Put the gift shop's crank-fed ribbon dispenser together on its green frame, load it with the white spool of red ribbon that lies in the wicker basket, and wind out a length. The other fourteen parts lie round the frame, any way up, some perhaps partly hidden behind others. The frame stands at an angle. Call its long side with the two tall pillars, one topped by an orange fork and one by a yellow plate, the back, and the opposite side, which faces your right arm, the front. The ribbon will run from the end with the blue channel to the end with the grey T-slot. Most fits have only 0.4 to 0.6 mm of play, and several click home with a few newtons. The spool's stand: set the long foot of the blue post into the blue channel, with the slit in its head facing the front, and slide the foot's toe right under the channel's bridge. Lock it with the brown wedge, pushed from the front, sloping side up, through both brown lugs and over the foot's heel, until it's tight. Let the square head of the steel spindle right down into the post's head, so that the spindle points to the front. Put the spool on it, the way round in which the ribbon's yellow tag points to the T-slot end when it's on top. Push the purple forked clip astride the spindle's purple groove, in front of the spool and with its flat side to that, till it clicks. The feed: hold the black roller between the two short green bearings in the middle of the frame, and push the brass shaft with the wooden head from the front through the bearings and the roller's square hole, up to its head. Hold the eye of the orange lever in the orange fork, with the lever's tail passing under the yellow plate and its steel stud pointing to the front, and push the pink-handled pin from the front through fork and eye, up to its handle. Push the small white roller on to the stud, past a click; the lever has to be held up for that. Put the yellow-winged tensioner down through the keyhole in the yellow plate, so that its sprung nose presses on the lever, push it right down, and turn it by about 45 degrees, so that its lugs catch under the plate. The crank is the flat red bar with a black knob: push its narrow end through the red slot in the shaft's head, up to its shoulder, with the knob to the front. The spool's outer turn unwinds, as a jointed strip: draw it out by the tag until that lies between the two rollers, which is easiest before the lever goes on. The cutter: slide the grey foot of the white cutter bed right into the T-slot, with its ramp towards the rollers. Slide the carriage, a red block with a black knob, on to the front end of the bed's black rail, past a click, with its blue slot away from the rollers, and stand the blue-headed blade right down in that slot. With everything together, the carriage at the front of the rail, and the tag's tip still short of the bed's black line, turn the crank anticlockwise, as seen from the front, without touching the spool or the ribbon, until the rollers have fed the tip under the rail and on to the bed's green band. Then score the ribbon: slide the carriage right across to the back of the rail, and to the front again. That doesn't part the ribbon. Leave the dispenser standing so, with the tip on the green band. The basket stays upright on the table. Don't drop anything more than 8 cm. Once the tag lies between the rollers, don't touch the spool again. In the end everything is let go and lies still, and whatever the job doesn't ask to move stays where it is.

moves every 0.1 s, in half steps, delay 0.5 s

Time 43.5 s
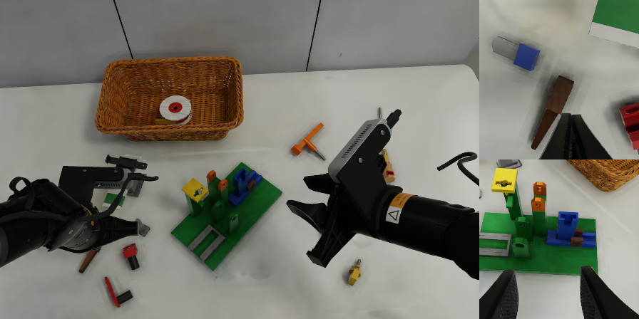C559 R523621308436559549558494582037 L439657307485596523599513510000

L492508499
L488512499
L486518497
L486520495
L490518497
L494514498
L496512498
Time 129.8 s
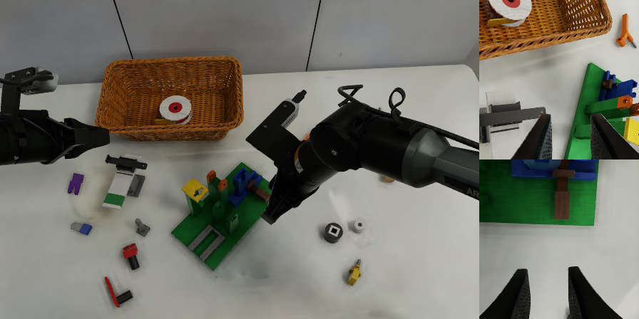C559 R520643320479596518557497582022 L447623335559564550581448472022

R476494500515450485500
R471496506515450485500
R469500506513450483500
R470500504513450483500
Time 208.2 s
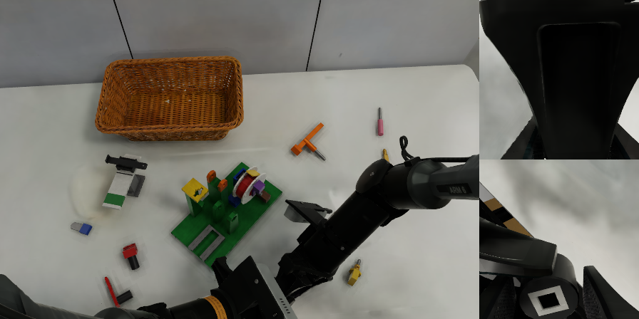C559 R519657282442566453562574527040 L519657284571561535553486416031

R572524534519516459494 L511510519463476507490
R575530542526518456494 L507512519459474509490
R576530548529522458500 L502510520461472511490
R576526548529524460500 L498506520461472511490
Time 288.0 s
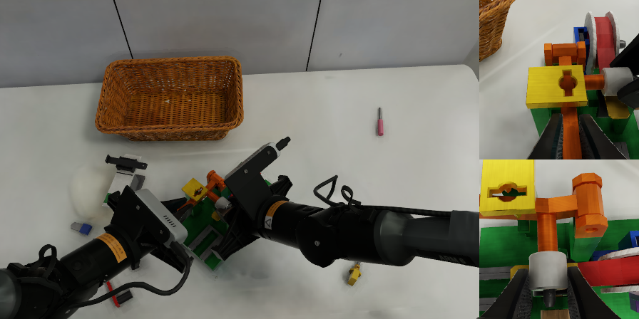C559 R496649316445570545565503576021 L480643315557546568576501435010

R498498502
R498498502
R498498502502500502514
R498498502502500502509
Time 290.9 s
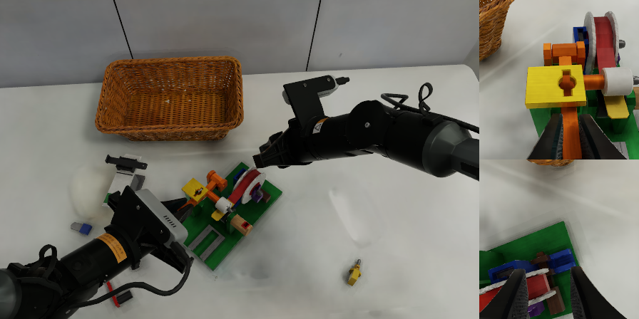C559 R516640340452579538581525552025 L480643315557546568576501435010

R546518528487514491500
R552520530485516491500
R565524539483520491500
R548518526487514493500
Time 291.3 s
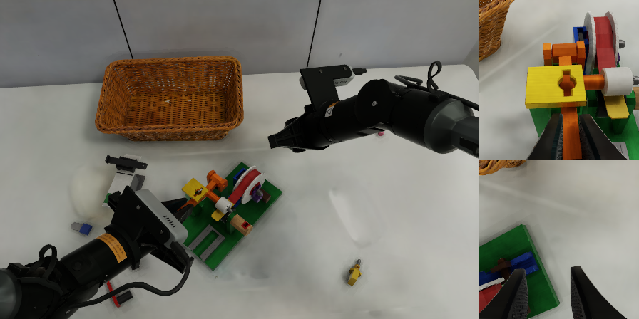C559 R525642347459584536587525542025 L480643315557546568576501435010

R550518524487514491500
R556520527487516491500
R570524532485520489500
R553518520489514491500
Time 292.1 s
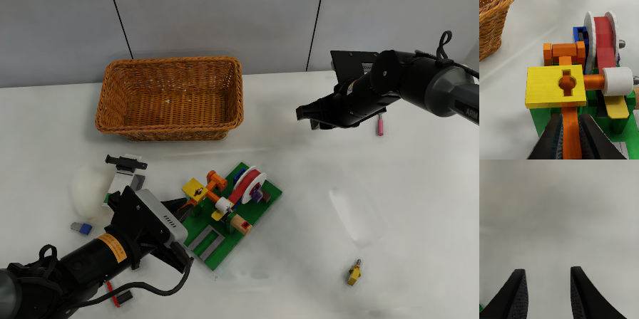C559 R542648360475591532596519522025 L480643315557546568576501435010

R559516511489516491500
R565518511487518491500
R573518514487520489500
R559514509489516491500
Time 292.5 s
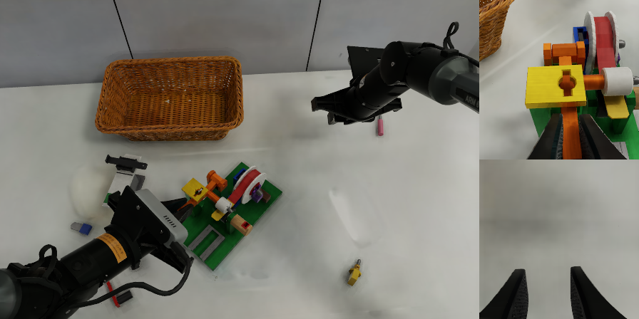C559 R552652365483594529598515511025 L480643315557546568576501435010

R550512502489514491500
R542510499491512493500
R540510499491512493500
R538508499492512495500
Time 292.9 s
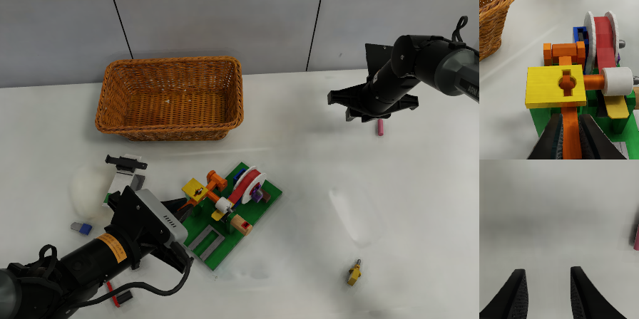C559 R562655369490596526599510500025 L480643315557546568576501435010

R532506497492510495500
R526504496492508495500
R520502496494506498500
R520502496494506498500
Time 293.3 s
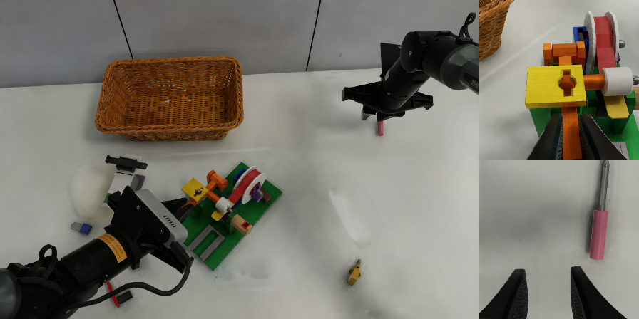C559 R570657371497597523600505492025 L480643315557546568576501435010

R520502496494506498500
R520504496494506498500
R515502493494504498500
R509500493494502498500
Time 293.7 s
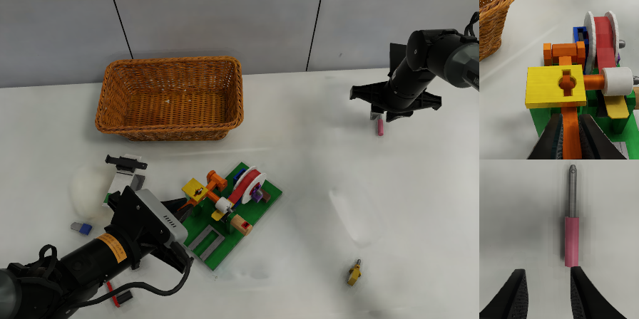C559 R575658372500598522599503486025 L480643315557546568576501435010

R505500492
R503498492
R501498490
R501498492
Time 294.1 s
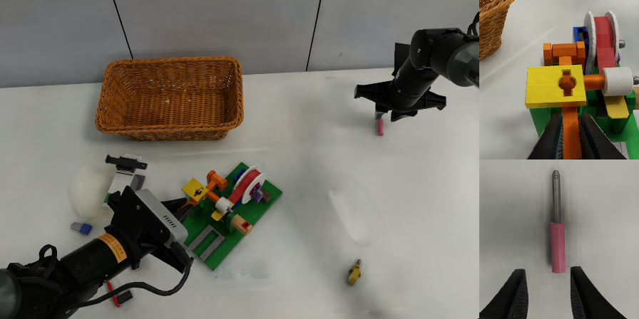C559 R578659372502598521599501484025 L480643315557546568576501435010

R500498494
hold
hold
hold
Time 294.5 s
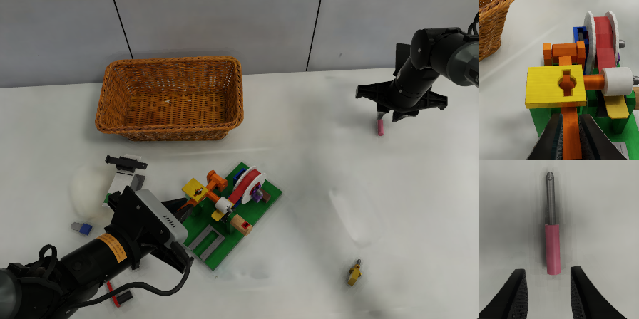C559 R578659372503598520599501483025 L480643315557546568576501435010

hold
hold
R502520506
R501534510
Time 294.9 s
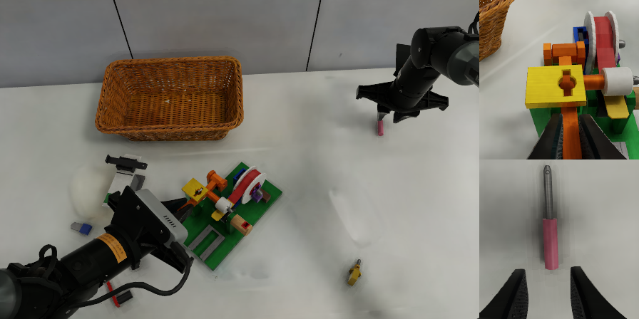C559 R579659372503598518599500483025 L480643315557546568576501435010

R503536512
R503534514
R503530516
R503526516506502500500
R503522514506502500500
R503516512
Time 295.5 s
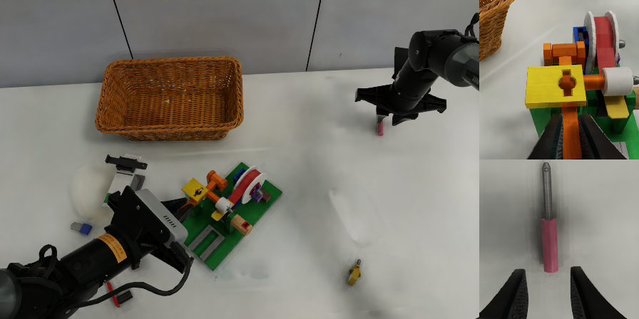C559 R579662371503599517599500483025 L480643315557546568576501435010

R503516508
R504518506
R506522506
R506522506
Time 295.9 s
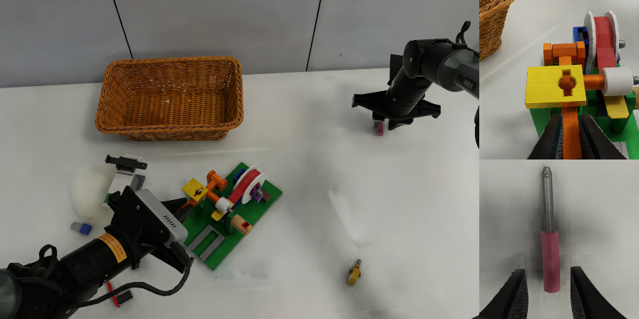C559 R579666373503599517599500483025 L480643315557546568576501435010

R504516506
R504510504
R504504504
R504504504
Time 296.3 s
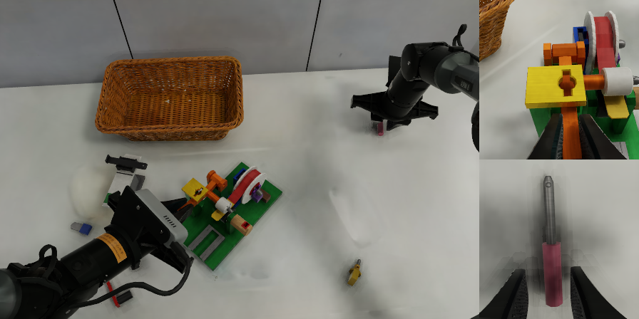C559 R579668374503598518598500483025 L480643315557546568576501435010

R504504504
R504504504
R502504502
hold
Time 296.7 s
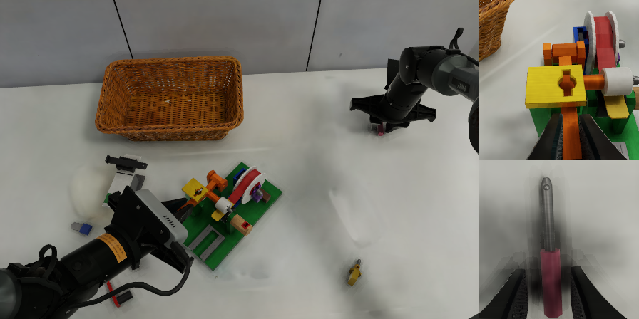C559 R579670374503598518598500482025 L480643315557546568576501435010

R500504496
R500504496
R500502496
hold
hold
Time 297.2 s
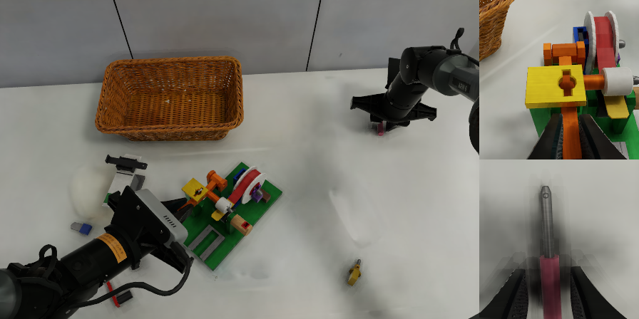C559 R579670375503598519598500482025 L480643315557546568576501435010

hold
hold
R500500500500500500475
R500500500500500500475
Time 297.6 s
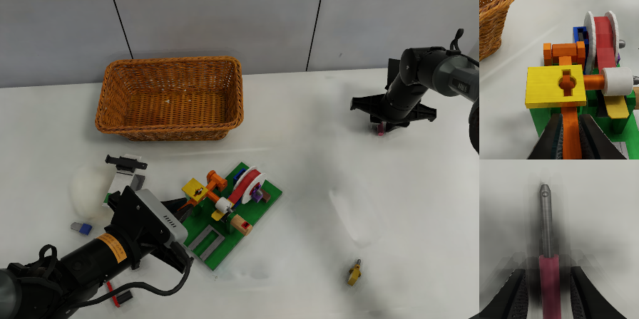C559 R579671375503598519598500482025 L480643315557546568576501435010

R500500500500500500489
R500500500500500500491
R500500500500500500491
R500500500500500500491
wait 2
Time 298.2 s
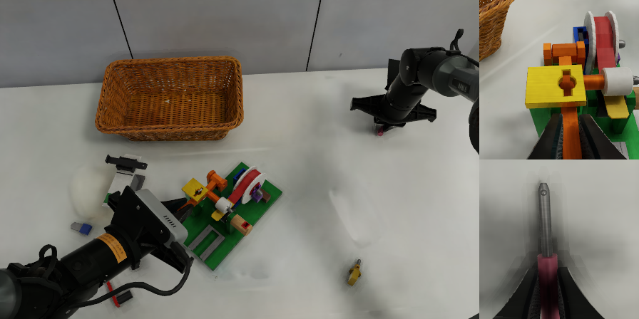C559 R579671374503598519598500482010 L480643315557546568576501435010

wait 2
R498478500
R498458500
R473428488498492504491
R449396482497484508491
R418390471497474512491
R393398459497468518491
R391424455497466518491
R400444452495468518491
R410458449495470516491
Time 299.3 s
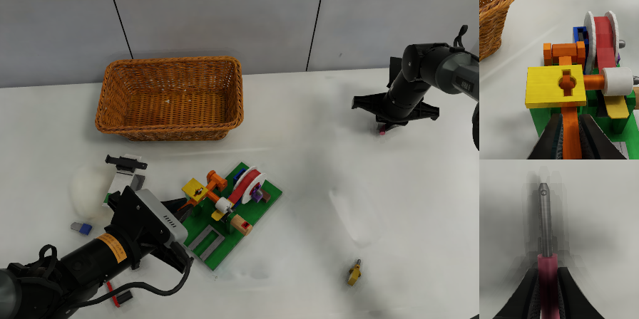C559 R579667373503598517599500483010 L480643315557546568576501435010

R439474461495480512491
R439478459495480512491
R431478454495476514491
R422474446495472516491
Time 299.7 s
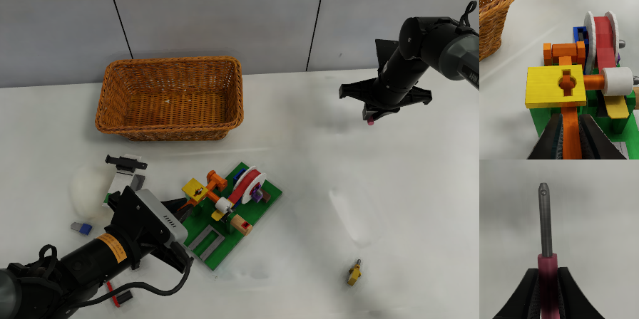C559 R565652368493599515600507499010 L480643315557546568576501435010

R437478457497478514491
R438478453497478514491
R432476446495476514491
R425474440495472516491
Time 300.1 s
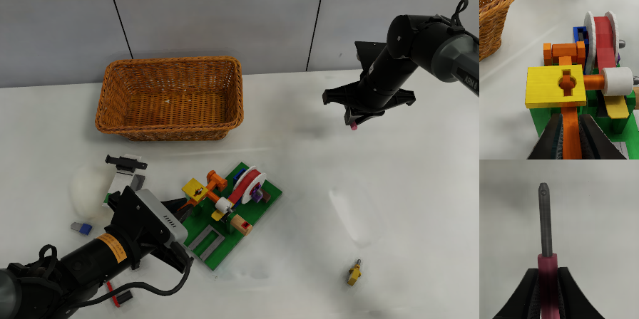C559 R555649362486598512599513510010 L480643315557546568576501435010

R441476455497478514491
R442476449497478514491
R439476441497476516491
R431474432495472518491
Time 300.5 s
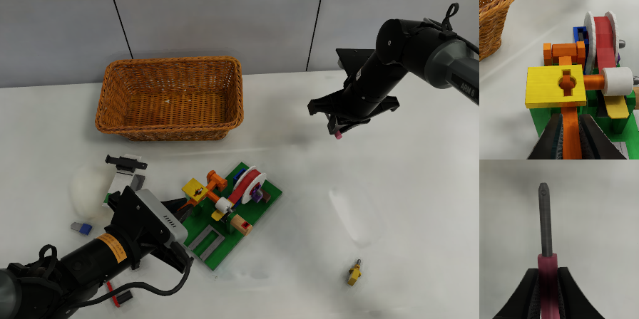C559 R546648355479597508596519521010 L480643315557546568576501435010

R446476450497478514491
R446476446497478514491
R443474437497474516491
R438472427497470518491
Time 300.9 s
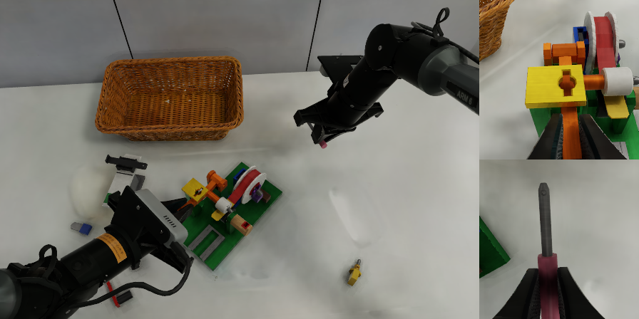C559 R538646348472596504591525532010 L480643315557546568576501435010

R432476420496468522491
R432482416494468522491
R438488421494470522491
R444494425496472520491
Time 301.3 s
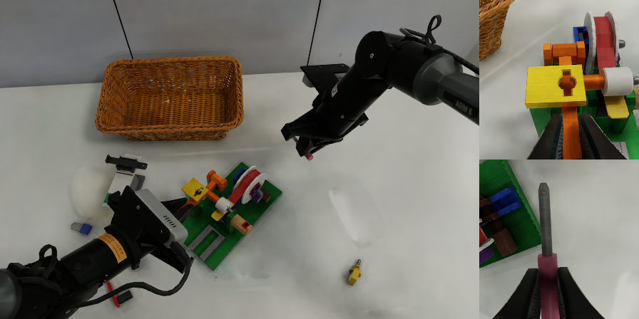C559 R530644340466594499585531542010 L480643315557546568576501435010

R449498434498476520491
R454498444501478518491
R461496457501482516491
R467494465503486514491
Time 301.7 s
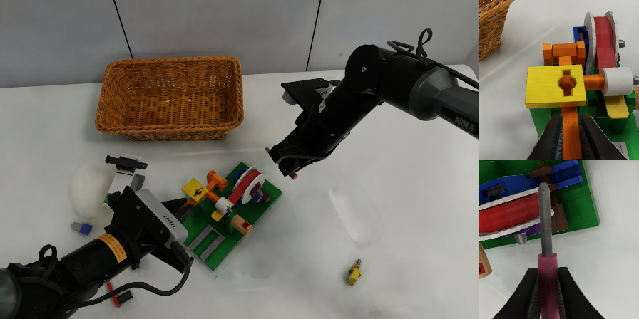C559 R521642329459591490575539553010 L480643315557546568576501435010

R470496478503490512491
R471498486503494510491
R473500492501496508491
R474502494500496506491
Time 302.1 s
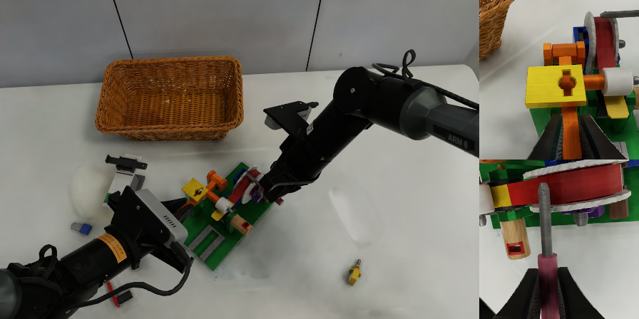C559 R515644318454587482564547561010 L480643315557546568576501435010

R476506494500494506491
R476508494500494506491
R478504496500496506491
R482500497500498506491
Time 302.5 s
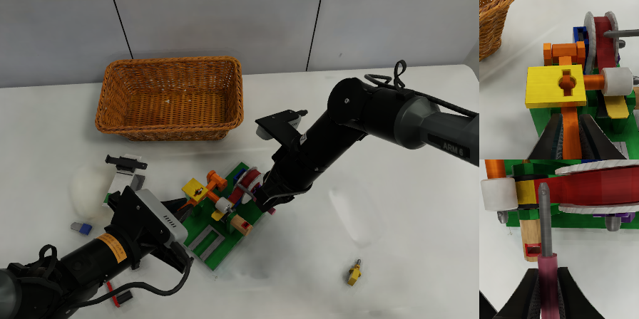C559 R511645315451585480559548564010 L480643315557546568576501435010

R486498497
R486496497
R488496495
R488496495
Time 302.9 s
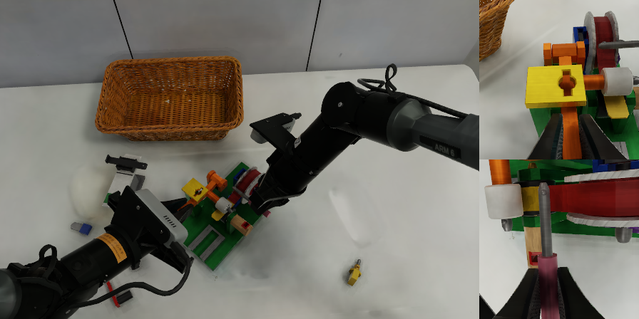C559 R509647315451585480557549566010 L480643315557546568576501435010

R490498495
R494498498
hold
hold
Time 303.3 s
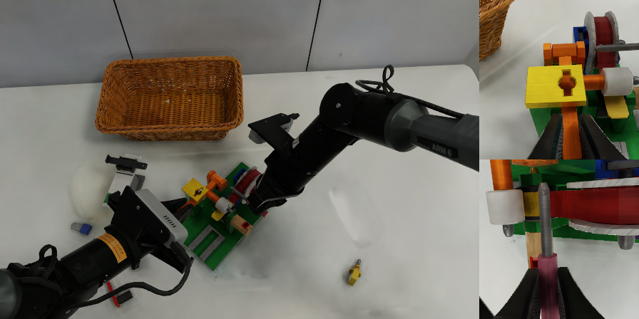C559 R509647315450584480557549566010 L480643315557546568576501435010

hold
hold
R498498504
R498498506
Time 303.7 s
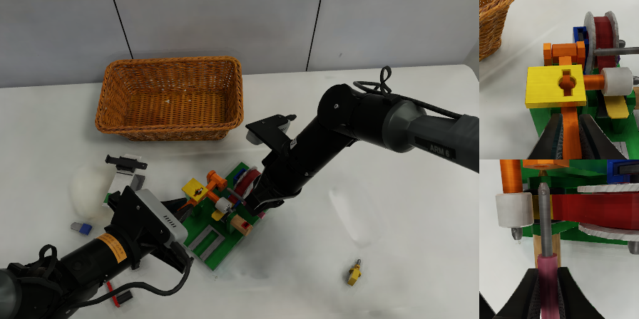C559 R507647314449584479556550566010 L480643315557546568576501435010

R496498506
R495496508
R495496508
R496496506
R493496507
R491494511
R489494513
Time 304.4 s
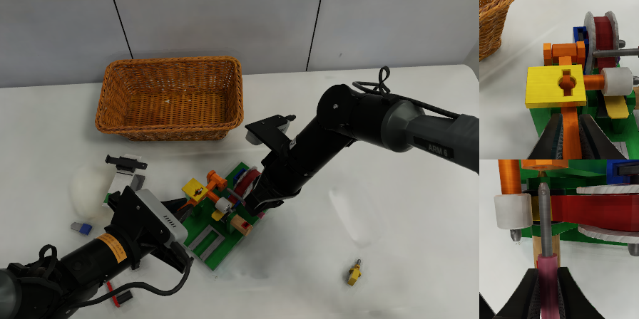C559 R507647314449584479556551566010 L480643315557546568576501435010

R489494513
R493496507
R498496504
R500498502
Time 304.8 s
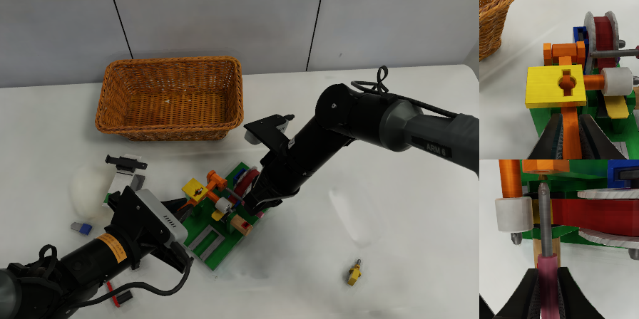C559 R507647315449583479556551566010 L480643315557546568576501435010

hold
hold
hold
hold
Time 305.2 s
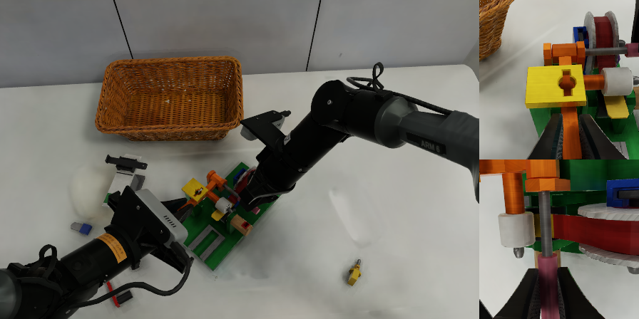C559 R505647316449583480555550566010 L480643315557546568576501435010

hold
hold
R496500504
R491500507
R489500507
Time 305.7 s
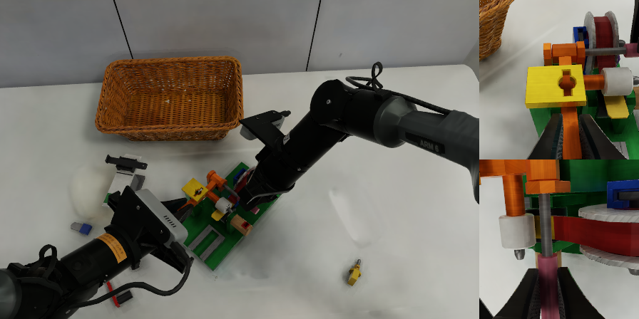C559 R505647316449583479556551566010 L480643315557546568576501435010

R489500509
R487500511
R487500511
R485500511502502502491
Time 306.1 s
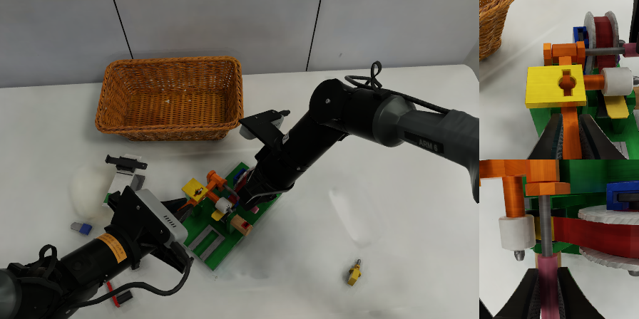C559 R505647317449583479556551566010 L480643315557546568576501435010

R485500513
R485500513
R485500513
R485500513504502502491
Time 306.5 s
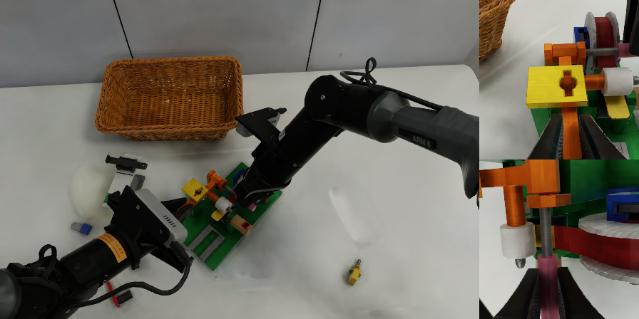C559 R503647318449584478556551566010 L480643315557546568576501435010

R487500511
R485500513
R483500513
R485500511
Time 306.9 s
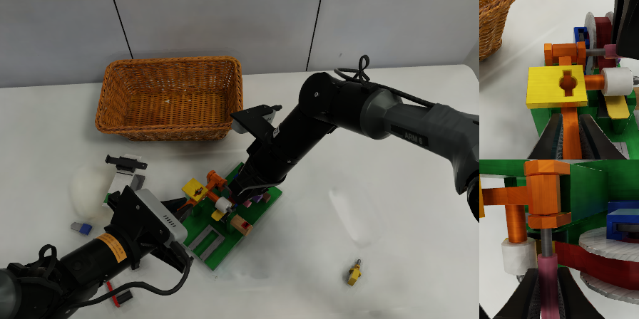C559 R501647319449583479556551566010 L480643315557546568576501435010

R489500507
R494500504
R496500504
hold
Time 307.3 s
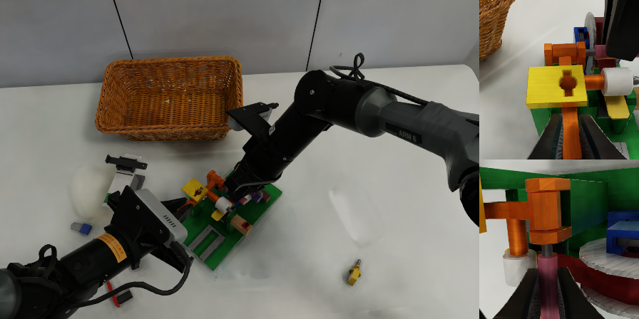C559 R500647321449583479556551566010 L480643315557546568576501435010

hold
hold
R498500500502500502514 L500500500498500500514
R498500502502500502508 L502500500498500500509
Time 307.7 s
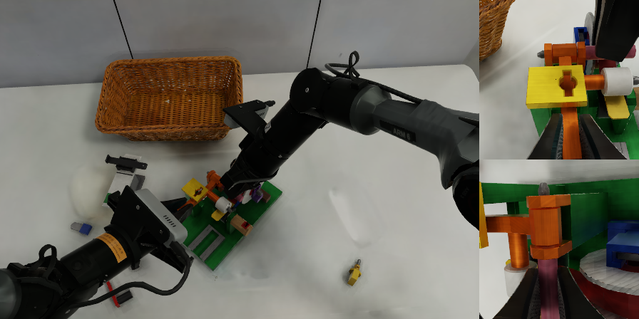C559 R498647322448583480556551566010 L480643315557546568576501435010

L500500500498500500506
hold
L502496502
L500496502
hold
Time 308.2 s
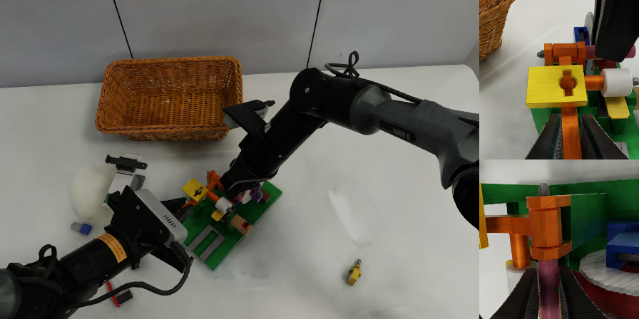C559 R498647322448583480556550566016 L480643315557546568576501435015

R514488501 L491492489
R524474506498500498500 L480486478502500500500
R541466495497510492500 L474476472498496498500
R557460489495520488500 L472474470494492498500
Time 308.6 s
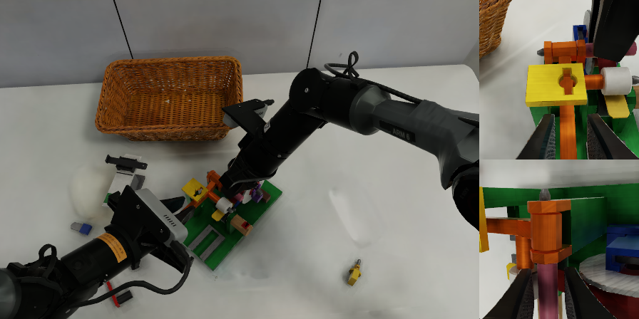C559 R498647322448583481555550566018 L480643315557547568576500436019

R568470473493532481504 L480456478487484489500
R573486460490540477500 L487444483479478482500
R574500454490544475500 L495436484476474474500
R570506457494546475500 L501434484474474470500
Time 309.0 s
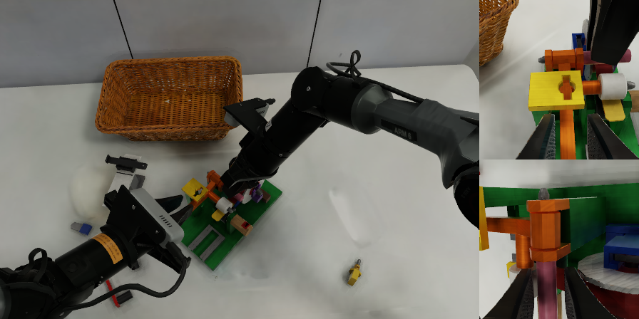C559 R499646323448583481556550566018 L479640314558545568576501435019

R567510461496548478500 L502436476472476468500
R565510461496548478500 L502440470471478466500
R565512461496548478500 L505444460469482465500
R565514461496548476500 L506446454469486465500
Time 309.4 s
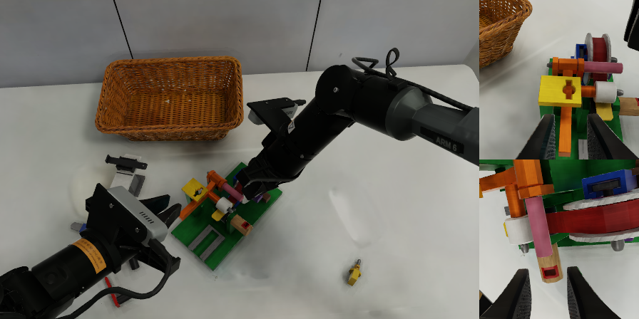C559 R509641318453587486570547553021 L476632310555545571581492442019

R565520461496546476500 L504450448467488465500
R565524463496546476500 L505452442467490465500
R565530463496546478500 L503456436465494467500
R565534463498548478500 L501458432465496467500
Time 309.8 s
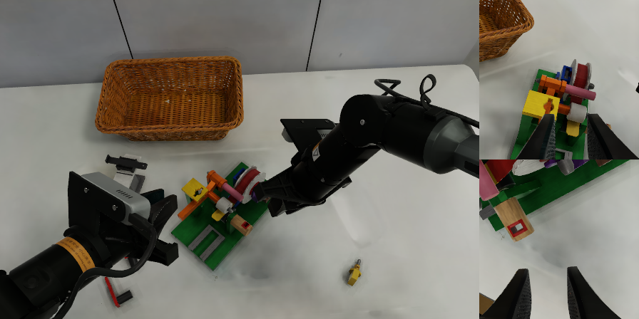C559 R519642311461592494587539531021 L476620307553545572585471455019

R565536461498548478500 L500474452476498480500
R565536463498548476500 L500490474485500489500
R561534467498544478500 L501500492492500497500
R554530472500538480500 L502502498
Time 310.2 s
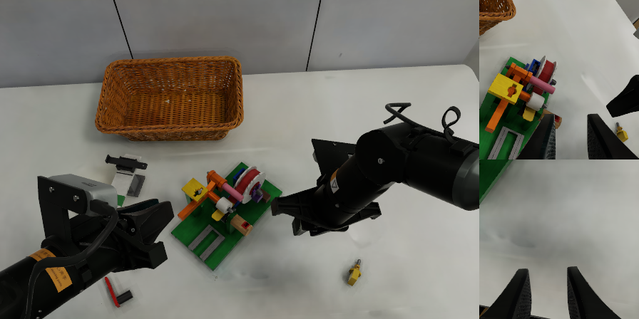C559 R528645304473596498596527506021 L477611298558545568579448468019

R546524478501532484500
R531514486503520490500
R527510490503518492500
R525510490501514492500
